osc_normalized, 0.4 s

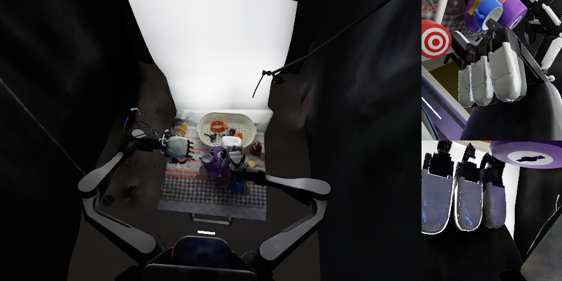R 449 -46 123, 13 63 -76, -98 19 0, 70, tips 33 120 73, 35 23 80, 22 74 7, 37 72 -7, 50 71 -23. L 421 136 121, -26 -18 -95, 10 -98 16, 34, tips 24 -100 79, 24 -40 80, 19 -76 9, 34 -74 0, 49 -77 -18. Camera -94 -8 1162, 52 1 -86, 4 -100 1

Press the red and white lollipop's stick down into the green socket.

[0.000, 0.000, 0.000, 0.000, 0.000, 0.000, 0.44, 0.000, 0.000, 0.000, 0.000, 0.000, 0.000, 0.000, 0.000, 0.000, 0.000, 0.000, 0.000, 0.000, 0.000, 0.000, 0.050, -0.166, 0.234, -0.112, 0.536, 0.434, 1.00, 0.000, 0.000, 0.000, 0.000, 0.000, 0.000, 0.000, 0.000, 0.000, 0.000, 0.000, 0.000, 0.000, 0.000, 0.000]
